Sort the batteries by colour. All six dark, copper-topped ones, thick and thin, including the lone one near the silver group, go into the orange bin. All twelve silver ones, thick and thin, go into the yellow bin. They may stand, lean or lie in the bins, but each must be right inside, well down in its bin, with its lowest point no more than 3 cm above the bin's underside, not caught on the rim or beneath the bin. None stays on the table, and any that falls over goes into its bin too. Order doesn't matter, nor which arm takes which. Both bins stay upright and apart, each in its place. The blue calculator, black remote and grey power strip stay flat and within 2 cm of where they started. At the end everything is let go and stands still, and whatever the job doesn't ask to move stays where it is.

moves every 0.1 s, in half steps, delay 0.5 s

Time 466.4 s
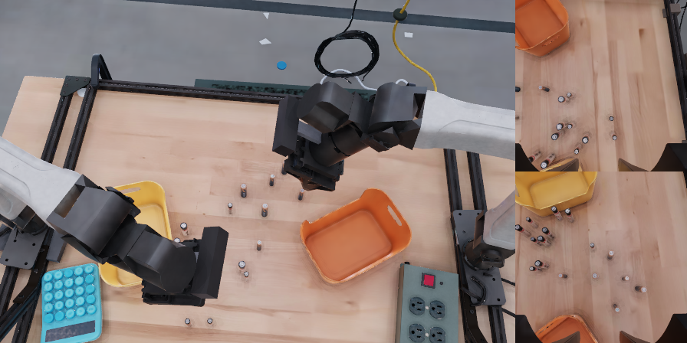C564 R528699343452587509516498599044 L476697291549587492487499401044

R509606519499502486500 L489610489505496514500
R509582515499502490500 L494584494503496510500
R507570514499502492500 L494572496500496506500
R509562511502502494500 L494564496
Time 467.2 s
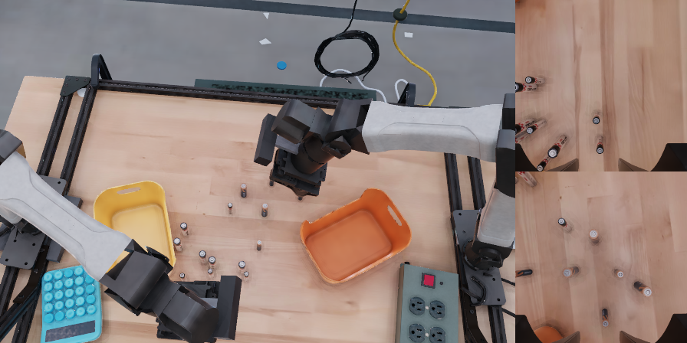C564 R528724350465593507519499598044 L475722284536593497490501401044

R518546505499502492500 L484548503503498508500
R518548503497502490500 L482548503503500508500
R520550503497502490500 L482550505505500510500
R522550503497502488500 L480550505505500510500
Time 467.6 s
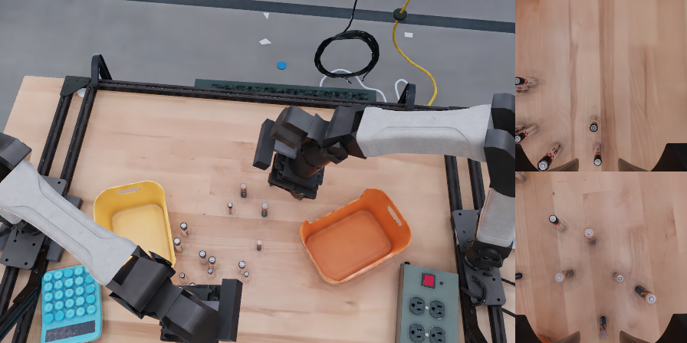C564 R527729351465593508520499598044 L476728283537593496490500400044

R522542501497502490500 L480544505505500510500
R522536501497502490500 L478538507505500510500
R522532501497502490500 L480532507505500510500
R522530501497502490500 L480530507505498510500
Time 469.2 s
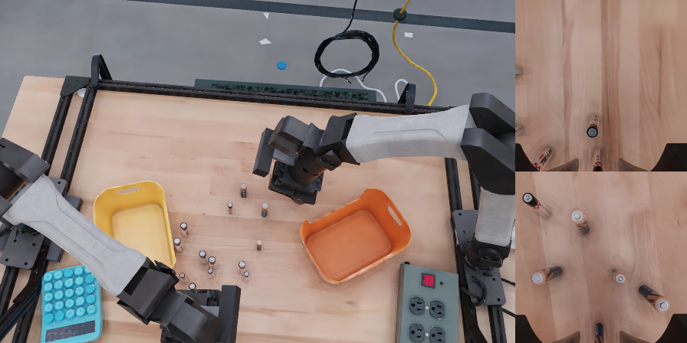C564 R529738352469595508521498598044 L473737284533594498491501400044

L502496498
L502496498
L504496498
L502496498
L504496500
L504496500
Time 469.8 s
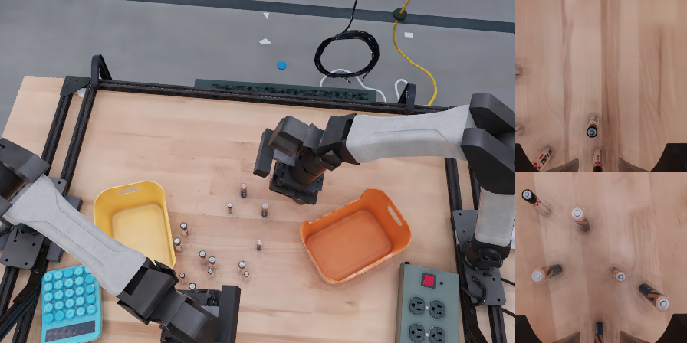C564 R530738352470595508520498598044 L473737284533594498491501400044

L502498500
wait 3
R498498500500500502460 L500498500500500500460
R498496500500500502460 L500498500500500500460
R498498500500500502470 L500498500500500500470
R498498500500500502491 L500500500500500500491
R498498500500500502493 L500500502500500500493
R498496500500500502493 L500498502500500500493
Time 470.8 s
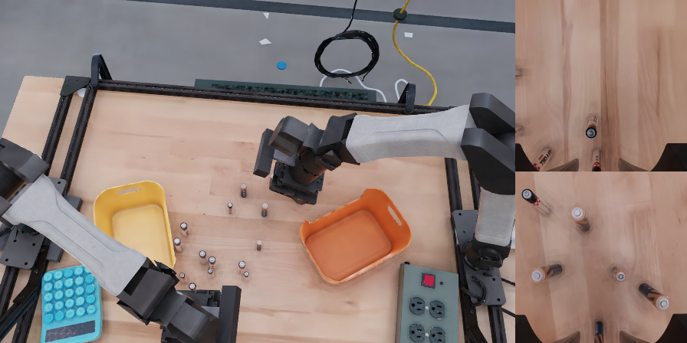C564 R530738352470595508520498598037 L473737283533594498491501400037

R504470498500506502493 L500466502500498500493
R508442493500510502493 L498432502
R525414480500520502493 L491388511500494500493
R538394471500530502493 L483356519500490498493
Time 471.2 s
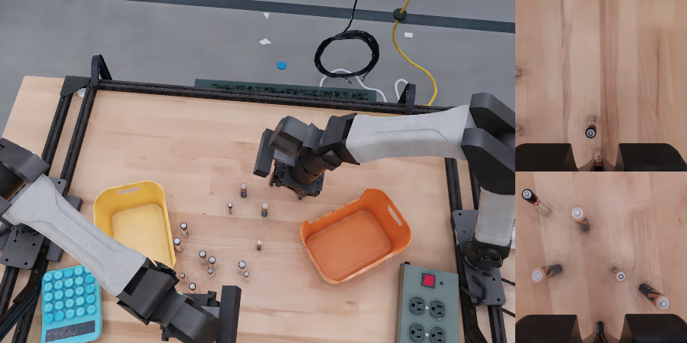C564 R530738352470595508520498598008 L473737283533594498491501400007

R548404463500536502493 L466364536500486500493
R555428454500536500493 L453388549502484502493
R563456452498536496493 L442418562507482508493
R560484462495530492493 L450452557509484509493
R564496462495532490493 L450468565508480507493
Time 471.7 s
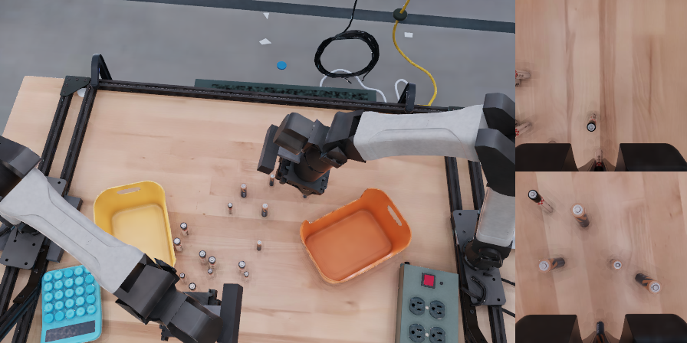C564 R533732351470595509525498597008 L474728283533594498492500400007

R564498460498534494493 L446476572506478504493
R571496451498536496493 L435480584504476502493
R552494465498528496493 L446488570506480504493
R548502467498530498493 L452514565506480504493
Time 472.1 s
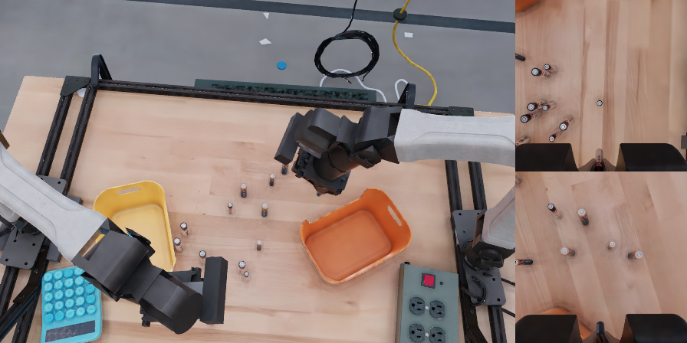C564 R539719345468593515538498592008 L469710286535593497497498400007

R550512467500532498493 L456542559504480504493
R563522456500536498493 L446564570504478506493
R559528456500536498493 L458570561504480502493
R554534462500538500493 L475570544502482494493
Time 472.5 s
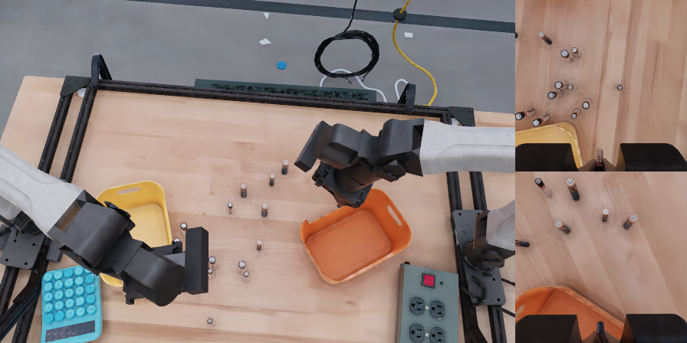C564 R548718339472594518550498587008 L462705295535594500506498400007

R548542467500538500493 L488574531499484492493
R537534476500532502493 L497560522499486490493
R517532485500526504493 L507552516499490490493
R503530492502522506493 L513544509497492488493
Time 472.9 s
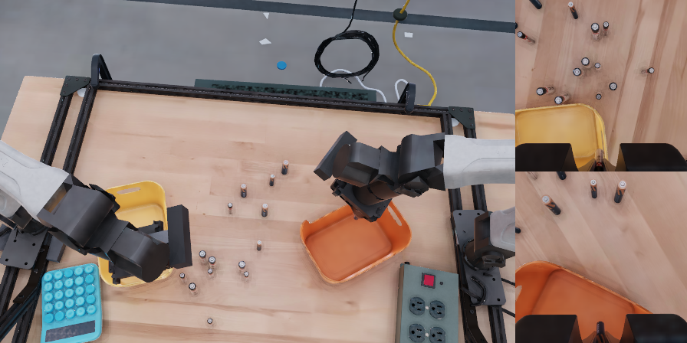C564 R556720333476595521560497580008 L453711304530595506515501401007

R498532494502518506493 L511542509497492490493
R500530494502516506493 L507540510499492492493
R498526496500514506493 L507534510500494494493
R496522498500512506493 L505530508502494494493
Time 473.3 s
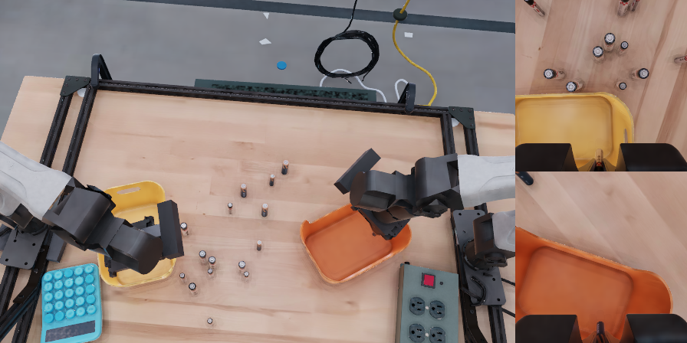C564 R566726327482595524570495571008 L448722309528596508520503402007

R494518498500510506493 L503530510502494496493
R494516496500508504493 L499532512
R496516496500508504493 L497532512
R498516496500508502493 L497532512
